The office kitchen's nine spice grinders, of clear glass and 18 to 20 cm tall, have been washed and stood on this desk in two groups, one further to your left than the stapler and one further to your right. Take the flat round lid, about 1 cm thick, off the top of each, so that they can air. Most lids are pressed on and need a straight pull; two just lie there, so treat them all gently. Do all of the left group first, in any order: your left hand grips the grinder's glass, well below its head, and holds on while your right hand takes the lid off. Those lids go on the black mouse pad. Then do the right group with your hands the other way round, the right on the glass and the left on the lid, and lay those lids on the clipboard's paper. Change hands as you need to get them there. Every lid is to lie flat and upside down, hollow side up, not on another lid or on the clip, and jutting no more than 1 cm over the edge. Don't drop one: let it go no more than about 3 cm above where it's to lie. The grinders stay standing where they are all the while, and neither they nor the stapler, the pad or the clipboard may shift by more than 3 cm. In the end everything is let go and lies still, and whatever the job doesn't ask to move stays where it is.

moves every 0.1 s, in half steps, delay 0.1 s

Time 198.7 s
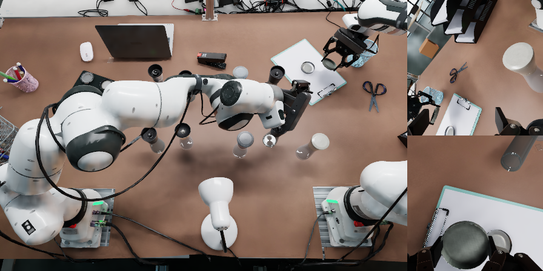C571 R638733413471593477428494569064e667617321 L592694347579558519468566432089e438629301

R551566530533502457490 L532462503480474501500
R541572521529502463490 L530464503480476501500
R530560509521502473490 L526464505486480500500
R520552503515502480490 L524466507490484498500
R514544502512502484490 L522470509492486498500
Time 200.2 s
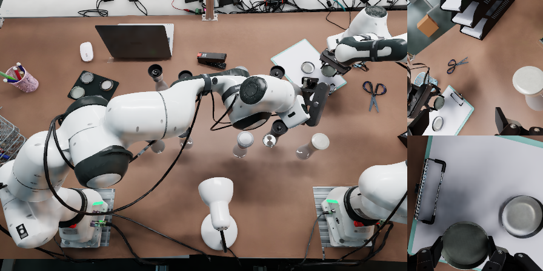C571 R648754419499600499427500568064e661618324 L597688345572565523479552417089e443630293

R500520506 L502508506
R500516508 L500506504
R500514508
R500514508
R498514506 L498494500
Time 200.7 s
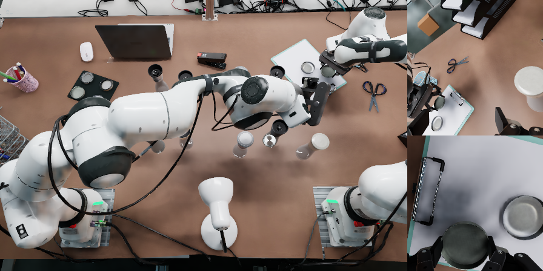C571 R648756419500600499427500569064e661618325 L598690346572565523480551417089e444632293

R498512504 L498496500
R500506502
hold
hold
R500496502
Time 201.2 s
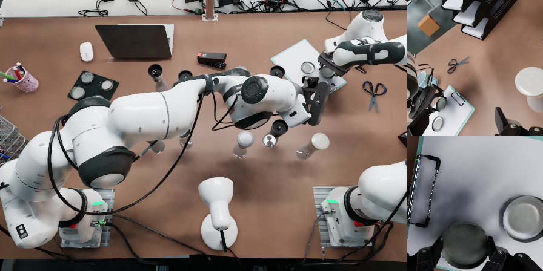C571 R647758419500600500428500569064e661619326 L598689346572565523480551417089e444632293

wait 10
R502502498
R502506498
R502508498
R502510498
R502510498498500500514
R500510498498500500512
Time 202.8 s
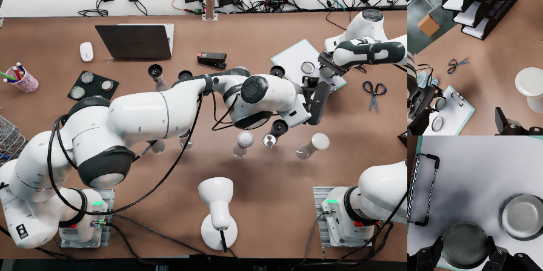C571 R647757420500600500427500569064e661619326 L598689346572565523480551416089e444632294

R500510498498500500512
R500510498498500500508
R502510498
R502510498
R502508500
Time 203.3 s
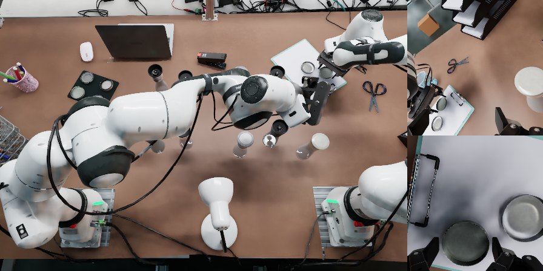C571 R647758419500600500427500569076e661620326 L598689346572565523480551416089e443631294

R500504502
hold
hold
hold
R502476500 L502500500
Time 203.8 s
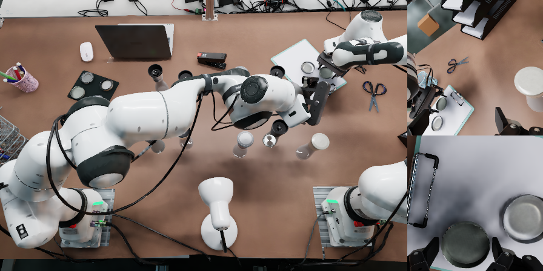C571 R647759420500600500427500569076e661620326 L598689346572565523480551416089e443631294

R500452500 L502502498498500500500
R496426490496498506500 L502504494494498500500
R493402480492498510500 L500508490490498500500
R491414476492498512500 L500508490490498500500
R487422454487494520500 L500512484488496500500
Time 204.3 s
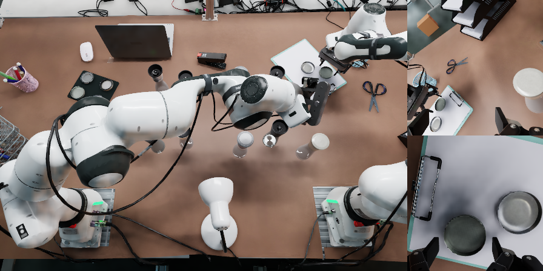C571 R647752421500600497428502569076e661618325 L598689345572566522480550416089e443631294

R480434433483492527500 L501516480484494500500
R471452411479492535513 L501520472480494499500
R465462399477492537513 L501524468478494499500
R467472401481492533513 L499522472480494499500
R463478397481492531500 L499522474480492499500
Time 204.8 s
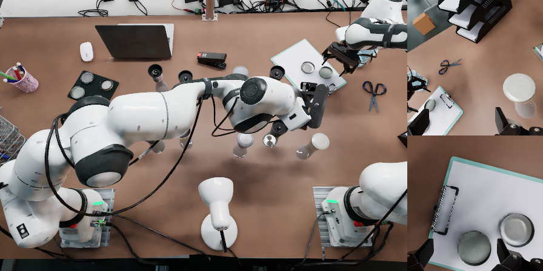C571 R644743411486598484426500567089e664614319 L598692340573567517481543411089e443631294

R457482393479492531500 L501520474480492499500
R457482391477492531500 L501520474480492499500
R455480389477492529500 L503520472480492499500
R457478389475494527500 L503520474480492499500
R455476389475494527500 L503522474478492499500
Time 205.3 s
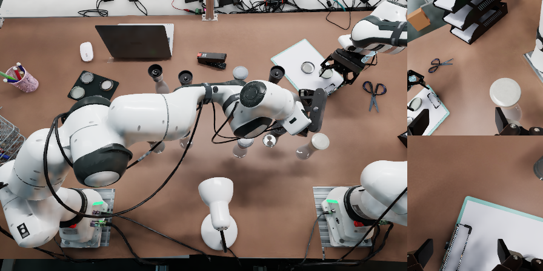C571 R638743394472590468423499564089e667613317 L598696335572568512484534407089e443631294

R465478417483496522500 L503516482484494500500
R464476419485496522500 L502518484484494502500
R463472411481498521500 L502518484482492501500
R459470399477498523500 L505520480480492501500
R467472417483498522500 L504518484484492500500
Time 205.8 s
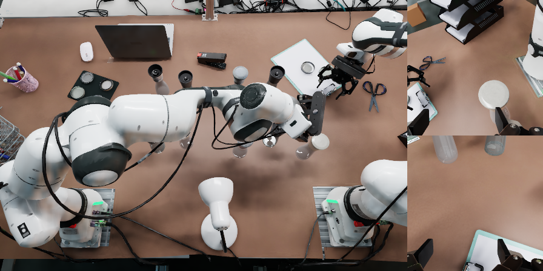C571 R633741379465581453421502562089e669613316 L598698330572569507485525404089e443631294

R469472415485498522500e515482468 L505520482484492500500
R467468409483498524500e515480466 L505520482482492499500
R463464397481498525500 L507522478480492499500
R467470417485500522500 L506518486484494500500
R467472417485500522500 L506518486484494500500
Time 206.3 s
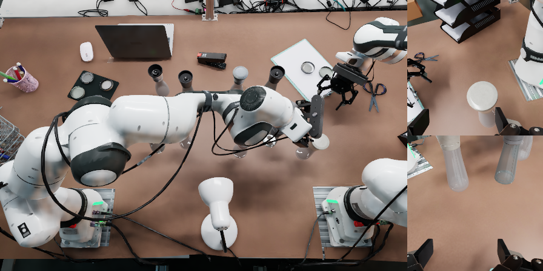C571 R629738363460569440419504559089e671612314 L597701325571570503487517402089e442630294

R465470411485500522500 L508522486482492499500
R463466399483498524500 L508524484480492499500
R469470417489500522500e515480464 L510522488482492499500
R468474419489502520500e517482465 L514524490484494500500
R468476425491502520500 L516524492484494500500
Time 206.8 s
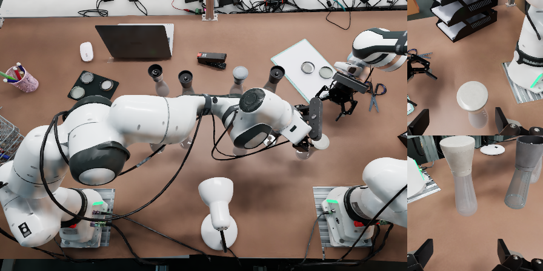C571 R625736351457559431417505556089e673612313 L597702322571570499489510401089e442630295

R470480427489502520500 L516524494484494500500
R468484435491502518500 L518522497486492500500
R468484447493504518500 L518520501488494500500
R467488455496504516500e521496479 L520518503488494498500
R469488461498504516500e527500481 L522516503490494498500
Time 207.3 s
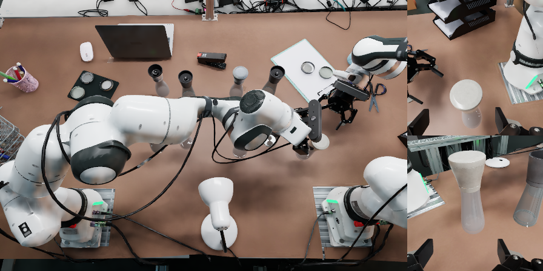C571 R623735341456552427416505554089e675612311 L597705320571571496490506401089e443631295

R471492467498504516500 L524514505490494498500
R473496469498506514500 L524514507490494498500
R475500471498504512500 L526512509490494498500
R475502471498504512500 L528512509490494498500
R475502475500504510500e530510487 L528512509490494498500
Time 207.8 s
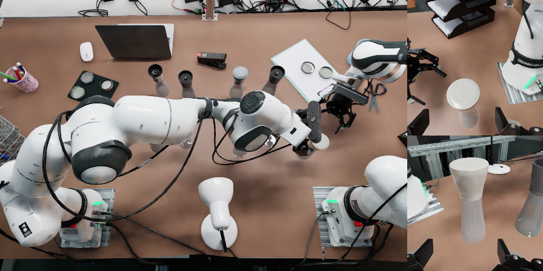C571 R621734336454548425416504554089e677613310 L597706319571571495490504401089e443632295

R479500479502504510500e528508487 L526512509492494498500
R482500485502504508500 L524510509492496498500
R486502490502506506500 L524508509494496498500
R488504490502504504500 L524508509494496498500
R488504490 L524508509494496498500
